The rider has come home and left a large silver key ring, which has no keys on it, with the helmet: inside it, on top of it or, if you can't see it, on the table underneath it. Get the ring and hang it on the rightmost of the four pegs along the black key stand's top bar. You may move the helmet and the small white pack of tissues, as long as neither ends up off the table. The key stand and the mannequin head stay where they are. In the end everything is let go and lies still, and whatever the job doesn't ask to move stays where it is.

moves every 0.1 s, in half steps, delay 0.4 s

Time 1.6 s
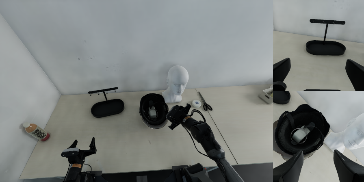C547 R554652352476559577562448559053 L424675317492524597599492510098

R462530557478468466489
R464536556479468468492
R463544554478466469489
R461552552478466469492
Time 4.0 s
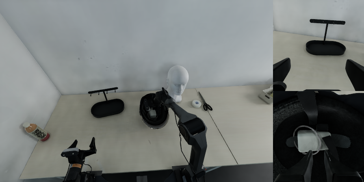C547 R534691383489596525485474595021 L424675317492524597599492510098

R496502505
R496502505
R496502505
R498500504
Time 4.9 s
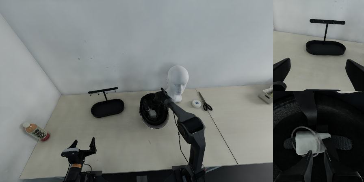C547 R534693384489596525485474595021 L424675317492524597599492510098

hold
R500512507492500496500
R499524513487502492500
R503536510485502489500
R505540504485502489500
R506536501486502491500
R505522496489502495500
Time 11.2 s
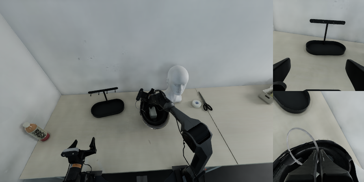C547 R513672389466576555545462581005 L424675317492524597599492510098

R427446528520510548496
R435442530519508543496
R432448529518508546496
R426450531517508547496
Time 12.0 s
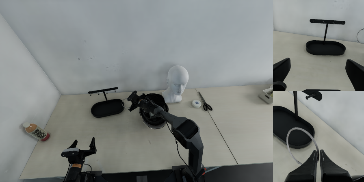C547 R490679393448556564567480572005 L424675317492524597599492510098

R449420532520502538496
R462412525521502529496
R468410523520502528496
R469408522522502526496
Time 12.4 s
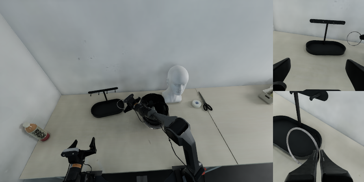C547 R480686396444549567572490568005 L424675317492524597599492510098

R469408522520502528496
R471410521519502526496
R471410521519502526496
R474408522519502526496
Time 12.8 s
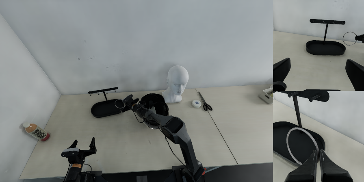C547 R476689398441544568574495567005 L424675317492524597599492510098

R474408522519502526496
R477404519518502524496
R481400518518502522496
R484398516518502519496
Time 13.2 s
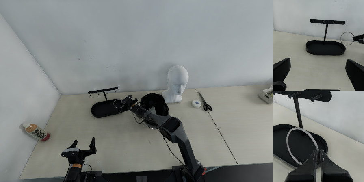C547 R473691399440541569575498567005 L424675317492524597599492510098

R487398517518502519496
R489400515518502519496
R489402515519500516496
R491414511518500514496
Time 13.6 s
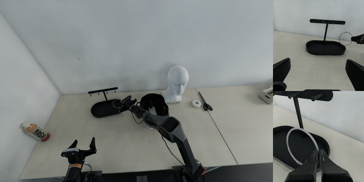C547 R472691400439540569575500566005 L424675317492524597599492510098

R495434506513500511496
R497462502506500505496
R500488500
hold
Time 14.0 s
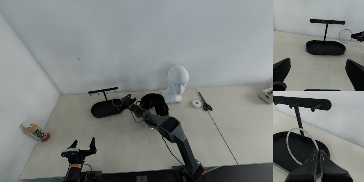C547 R470686401438534571575501566005 L424675317492524597599492510098

R502506499
R502506499
R502506499
R500506497
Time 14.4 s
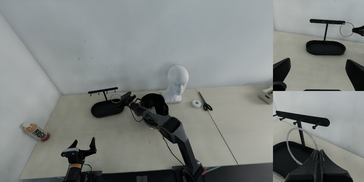C547 R470678402437528572575501566005 L424675317492524597599492510098

R499506498
R500506500
R500504500
R500502500
hold
R497498517
R493494535
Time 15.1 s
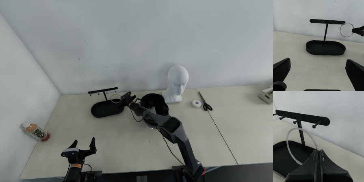C547 R470679402437529572575501566005 L424675317492524597599492510098

R489492550
R495498558
R501506549
R503512542
R502512538
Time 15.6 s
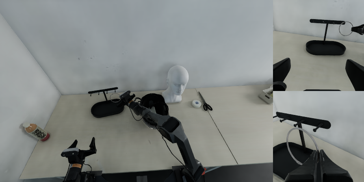C547 R468677404436528572575501566005 L424675317492524597599492510098

R500512534
R504510526
R505514524
R505516521
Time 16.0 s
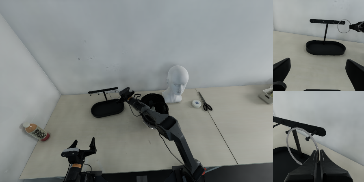C547 R467676411436528572575501566005 L424675317492524597599492510098

R505520524
R506518518
R508520514
R508520511
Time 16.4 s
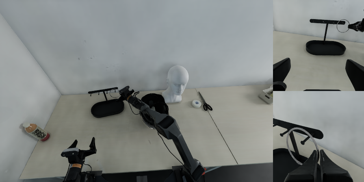C547 R466676414436528572575501566005 L424675317492524597599492510098

R507518510
R507514510
R507508510
R506506508
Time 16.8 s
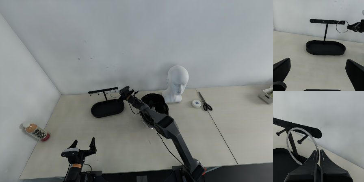C547 R466679416436529572575501566005 L424675317492524597599492510098

R506506508
R506506508
R505506506
R504504505
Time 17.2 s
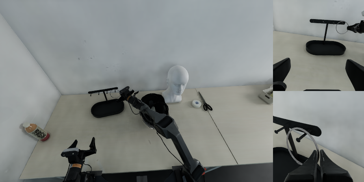C547 R466680416437529572575501566005 L424675317492524597599492510098

hold
hold
R497496500
R497496500
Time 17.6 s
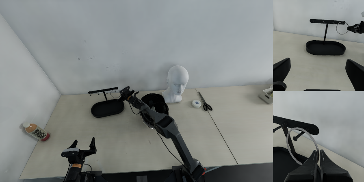C547 R467681417437530572576501565005 L424675317492524597599492510098

hold
hold
hold
hold
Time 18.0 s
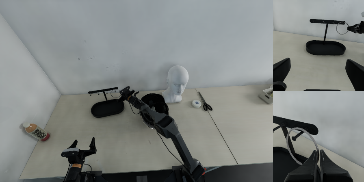C547 R467681418437530572576501565005 L424675317492524597599492510098

R499506498
R499510498
R499510498500500500518
R502508499500500500518
R502508499499500498512
R502512499
R503514498
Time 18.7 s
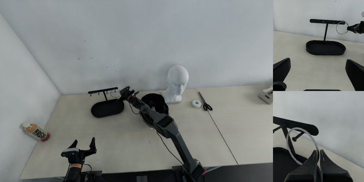C547 R467681418437529572576501566007 L424675317492524597599492510098

R503514498
R510512483
R517508468
R523492449
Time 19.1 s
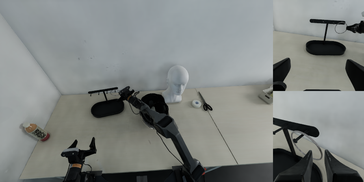C547 R466680418436527572575501566021 L424675317492524597599492510098

R523470436
R513464453
R511454450505498504500
R515448445
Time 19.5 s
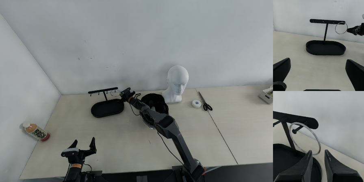C547 R469683415438531572576501565021 L424675317492524597599492510098

R516446444
R514442451
R507458468
R502478482
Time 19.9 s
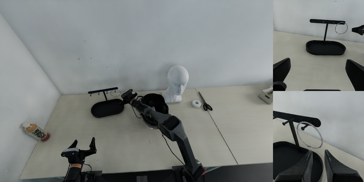C547 R472679408438530572576501565021 L424675317492524597599492510098

R497494490
R497502492
R497500492
R498500494
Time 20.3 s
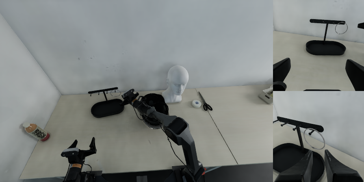C547 R475670401437528572576501565021 L424675317492524597599492510098

R499498496
R500500497
hold
hold
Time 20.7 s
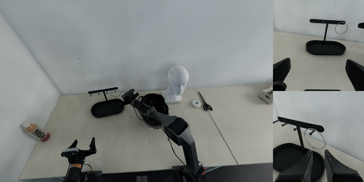C547 R475670400437529572576501566021 L424675317492524597599492510098

hold
hold
hold
hold
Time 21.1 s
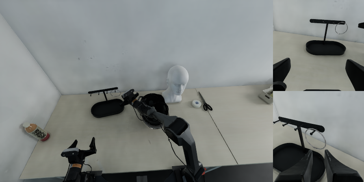C547 R475670400437529572575501566021 L424675317492524597599492510098

hold
hold
hold
hold
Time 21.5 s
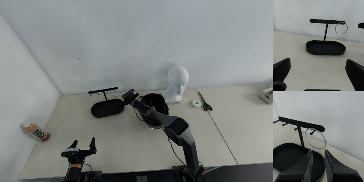C547 R475670400437529572575501566021 L424675317492524597599492510098

hold
hold
hold
hold
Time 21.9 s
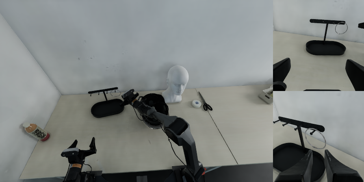C547 R475670400437529572575501566021 L424675317492524597599492510098

done
